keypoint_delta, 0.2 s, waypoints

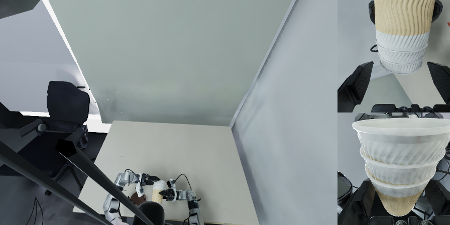R -53 931 258, -90 -43 -6, -44 90 8, 64. L -71 917 324, 91 42 3, -42 90 9, 81. Camera 1106, 1 71 71, 100 -1 0

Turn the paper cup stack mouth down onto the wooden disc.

R500500500498504500502496500 L508507501498504501503496501
